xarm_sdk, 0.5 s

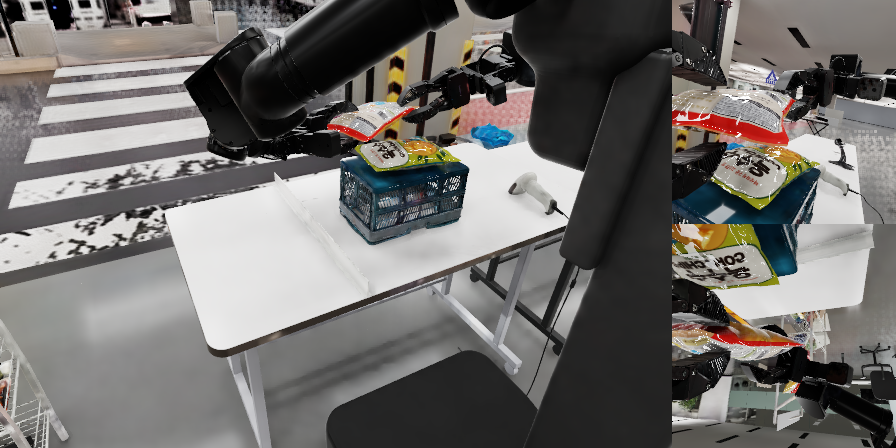R 447 -32 336, 25 91 -34, 7 33 94, 27. L 475 91 308, 27 -96 -7, -21 1 -98, 63. Camera -361 584 660, 74 -39 -55, -47 -88 1
right.set_servo_cartesian([447.0, -31.7, 335.7, 109.8, 1.1, 165.3])
right.set_gripper_position(247)
left.set_servo_cartesian([475.2, 90.9, 308.0, -94.0, -11.3, -163.4])
left.set_gripper_position(567)

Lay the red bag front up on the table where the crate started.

right.set_servo_cartesian([446.9, -31.6, 335.8, 109.8, 1.1, 165.2])
right.set_gripper_position(225)
left.set_servo_cartesian([475.4, 90.3, 307.6, -94.2, -11.6, -163.4])
left.set_gripper_position(492)
